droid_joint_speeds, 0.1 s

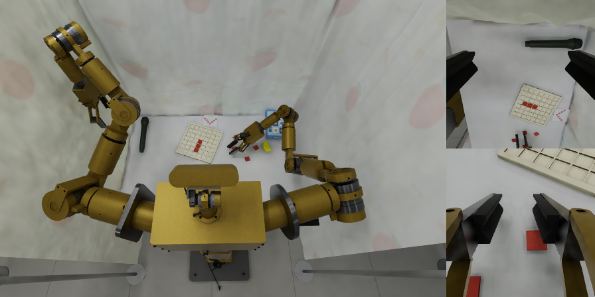R joints -62 85 109 -72 40 112 -91, 413 -87 43, -20 69 -70, 98 20 -8, 35. L joints -35 108 -152 -64 114 134 -40, 404 467 392, 0 3 -100, 100 2 0, 91. Camera -200 -48 1248, 46 0 -89, -1 -100 -1

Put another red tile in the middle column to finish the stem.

[-0.54, -0.28, 0.58, -0.67, 0.36, 0.60, -0.51, 0.61, 0.00, 0.00, 0.00, 0.00, 0.00, 0.00, 0.00, 0.00]
